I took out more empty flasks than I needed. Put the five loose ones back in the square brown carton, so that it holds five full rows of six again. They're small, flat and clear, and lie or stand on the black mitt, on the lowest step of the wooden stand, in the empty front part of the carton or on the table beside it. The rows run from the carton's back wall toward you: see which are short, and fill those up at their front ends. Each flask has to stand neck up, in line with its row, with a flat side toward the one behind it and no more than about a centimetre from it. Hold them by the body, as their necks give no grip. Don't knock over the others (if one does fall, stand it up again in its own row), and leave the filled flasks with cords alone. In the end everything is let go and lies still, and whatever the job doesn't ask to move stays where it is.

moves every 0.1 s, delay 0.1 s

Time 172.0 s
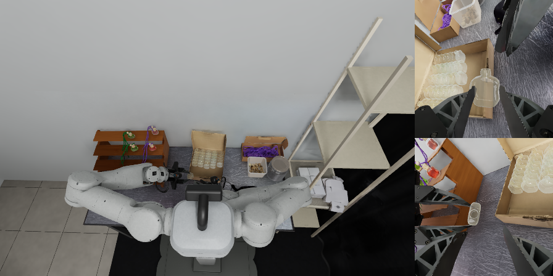C557 R480787369440551561575562521050e595731332 L470790376571567523495538408035e377693323

R495492502494504509500e503506492
R498497501498502503500e501502497
hold
hold
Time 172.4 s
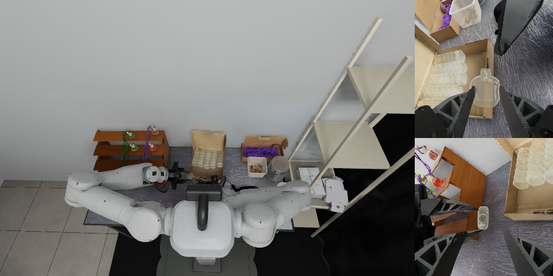C557 R478784369437549560567574510050e596733329 L470790376571567523495538408035e377693323

hold
hold
R497501503499500501483
R494502507498500501483
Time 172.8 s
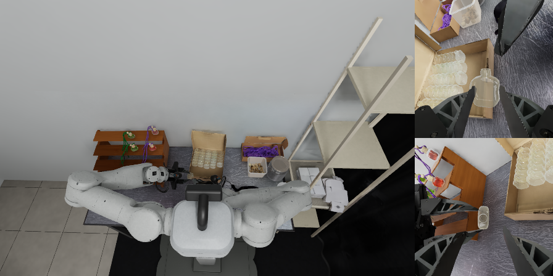C557 R477784369437549560567574510047e596733329 L470790376571567523495538408035e377693323

R494504508498500501490
R494503508
R495503507499500501500
R495503506
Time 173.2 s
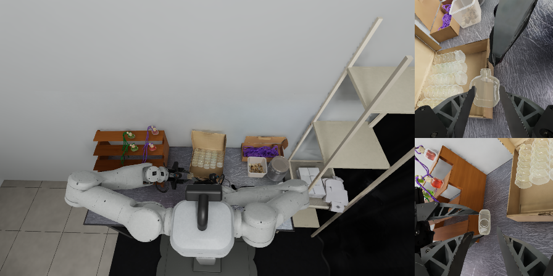C557 R475785372436549559565575508034e594734331 L470790376571567523495538408035e377693323

R497503505
R497503504
R496503503
R496503503
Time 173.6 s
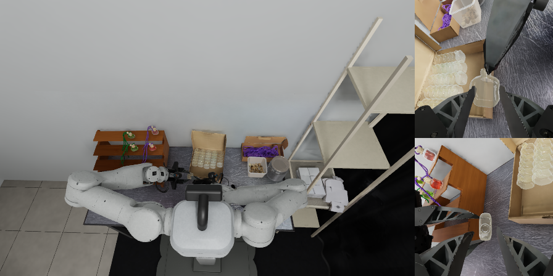C557 R474786374436549559565576508034e593735332 L470790376571567523495538408035e377693323

R497503503
R498503503
R498503502
R497503502
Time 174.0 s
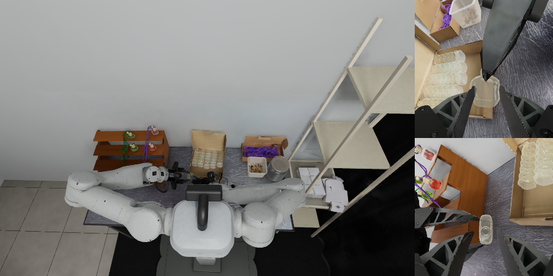C557 R472787375436549559565576508034e592736333 L470790376571567523495538408035e377693323

R497503502
R498502503
R498502503
R497502502
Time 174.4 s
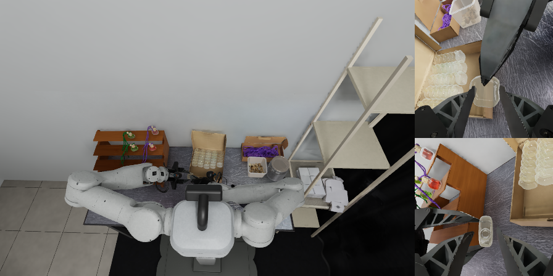C557 R471787376436549559565576508034e591737334 L470790376571567523495538408035e377693323

R497503502
R498503502
R498503503
R498502502
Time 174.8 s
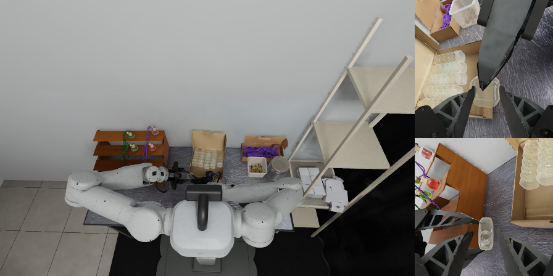C557 R470788377436549559565576508034e590737334 L470790376571567523495538408035e377693323

hold
hold
hold
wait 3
R500500500499501500472
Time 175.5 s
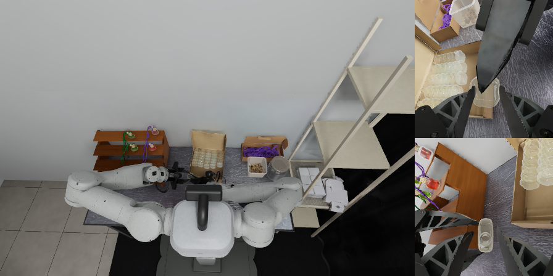C557 R470789377436549559565576508034e589737335 L470790376571567523495538408035e377693323

R500500500499501500472
R500500500500500500484
R499499500500500501492
R499499500500500501492
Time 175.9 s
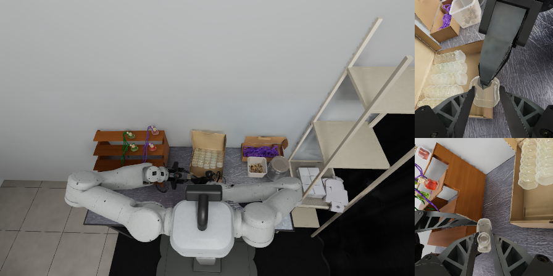C557 R470789377436550559565575507015e589738335 L470790376571567524495538408035e377693323

R499499500500500500492
hold
hold
hold
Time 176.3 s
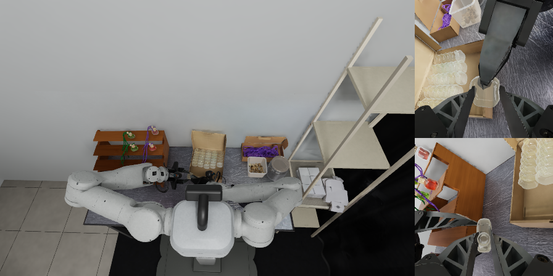C557 R470789377436550559565576507015e589738335 L470790376571567523495538408035e377693323

hold
L501500500500500500518
L501500500500500500518
L500500500500500500513
R502501501
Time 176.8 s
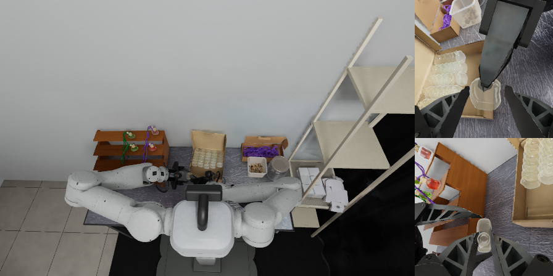C557 R470788377436549559565576507015e589738335 L470790376571567524495538408051e377693323

R502501501
R502501500
R502501500
L492494497
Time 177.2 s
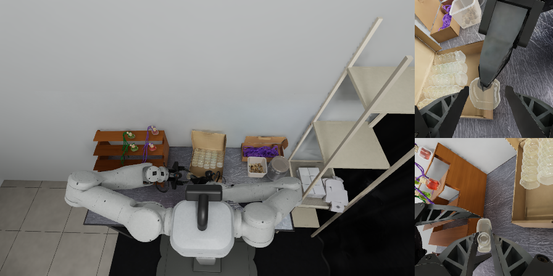C557 R470788377436549559565576507015e589738335 L470790376571567523495538408051e377694322

L485487495
L477478500
L473474503
L470470508503498498500
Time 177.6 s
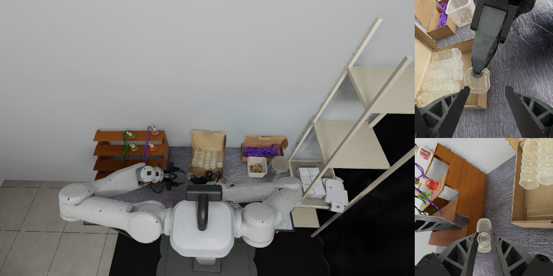C557 R470788377436549559565576507015e589738335 L462786372569569520492535407051e373700309

L472466512504497495500
L479480510503497498500
L492495503
hold
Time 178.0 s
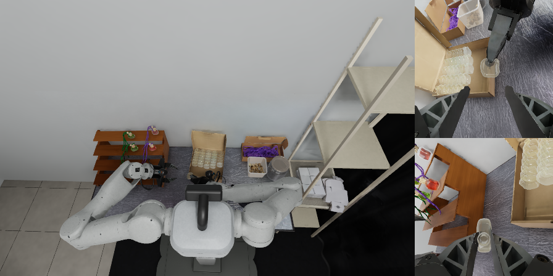C557 R470788377436549559565576507015e589737335 L454777375571567523494538408051e373719289

hold
hold
R498499502502498500490e500499501
R492493506508493499490e499494505
R487488510515486498490e498488511
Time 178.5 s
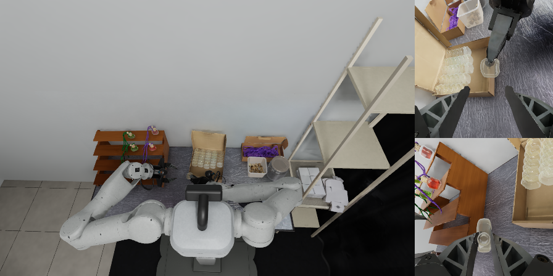C557 R470788377435549558565576509015e589737335 L454777375571567523495538408051e373720289

R482485510521479496490e497481515
R482488509525473493490e497475518
R486496505527468489490e496469520
R498508503526466483490e496464519
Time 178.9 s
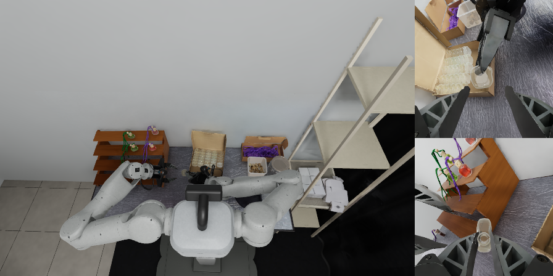C557 R463783380421538549560564547015e589731340 L454777375571567523495538408051e373720289

R514521504523465478490e496460517
R533530511520467473490e496457515
R553536521517471468490e496456512
R568533530513476466490e496457508
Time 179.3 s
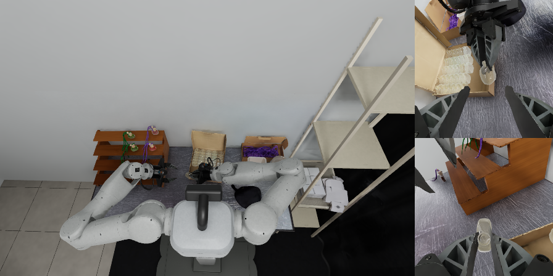C557 R470793380420557516534521592015e587713347 L454777375571567523495538408051e373720289

R579525537509483466490e496460504
R581515540507489469490e497464501
R574505537505494474490e497469500
R559498530503498480490e497477499
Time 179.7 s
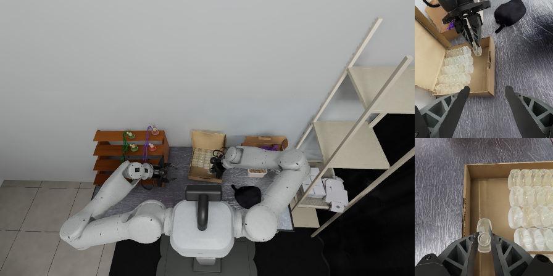C557 R498803390447585507516502599015e586699349 L454777375571567523495538408051e373720289

R536496519502499488490e498486499
R513497508501500495490e499494500
R502499502
hold
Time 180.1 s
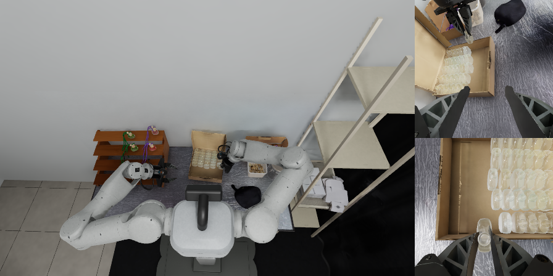C557 R515802397465593508514497599015e586693349 L454777375571567523495538408051e373720289

hold
hold
hold
hold
hold
